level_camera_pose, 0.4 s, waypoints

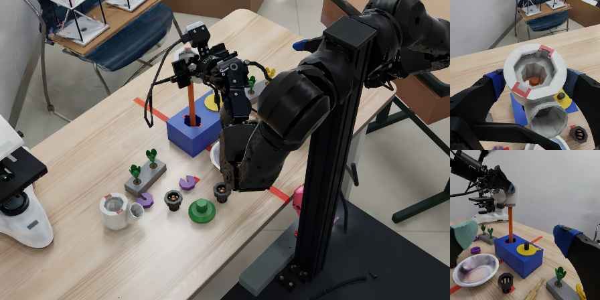R 175 895 1098, -97 -24 -2, -2 0 100, 90. L -84 863 1049, -47 44 76, 85 -1 53, 64. Camera 1126, 0 74 67, 100 0 0
R544724524403476498498500600090 L479716512453544576585499553064

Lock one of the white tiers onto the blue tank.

L479738512453546575585500553023
